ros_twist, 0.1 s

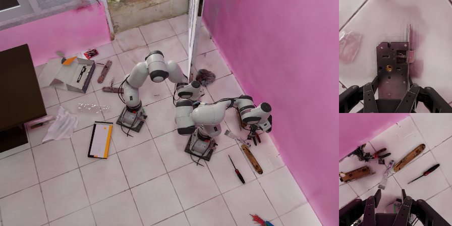R 63 -593 313, -1 0 -100, -98 -21 1, 52. L 236 -110 9, 0 0 -100, 8 -100 0, 67. Camera -909 -379 2214, 41 17 -90, 39 -92 1

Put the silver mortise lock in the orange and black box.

right_twist: {linear: {x: -0.063, y: -0.072, z: -0.093}, angular: {x: 0.08, y: 0.03, z: -0.44}}
right_gripper: {position: 0.052}
left_twist: {linear: {x: -0.001, y: 0.001, z: 0.085}, angular: {x: 0.00, y: 0.00, z: 0.00}}
left_gripper: {position: 0.028}
